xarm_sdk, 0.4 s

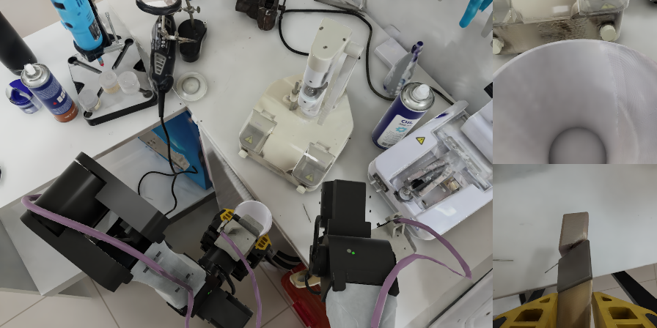R 211 -133 134, 28 -14 -95, -43 -90 1, 22. L 164 40 27, 90 8 -43, 6 -100 -5, 59. Camera 40 -62 829, 26 22 -94, 65 -76 0
right.set_servo_cartesian([210.9, -133.1, 133.6, 179.6, -18.2, -25.4])
right.set_gripper_position(201)
left.set_servo_cartesian([164.2, 40.1, 26.8, -173.2, -64.3, -2.5])
left.set_gripper_position(536)

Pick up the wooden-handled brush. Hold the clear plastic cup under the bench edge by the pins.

right.set_servo_cartesian([211.0, -133.0, 133.7, 179.6, -18.2, -25.4])
right.set_gripper_position(0)
left.set_servo_cartesian([166.2, 39.9, -28.8, -178.7, -69.3, 3.1])
left.set_gripper_position(525)
